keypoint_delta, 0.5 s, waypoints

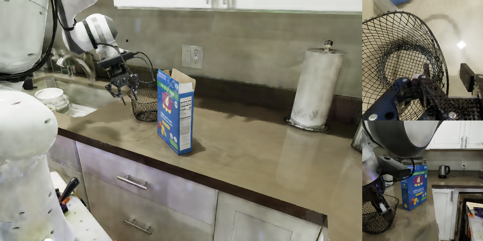R -208 363 904, 38 89 -25, -89 28 -37, 47. Camera 452, 1 45 89, 100 -1 0

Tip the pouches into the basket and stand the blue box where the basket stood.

R499496503495500497503498501
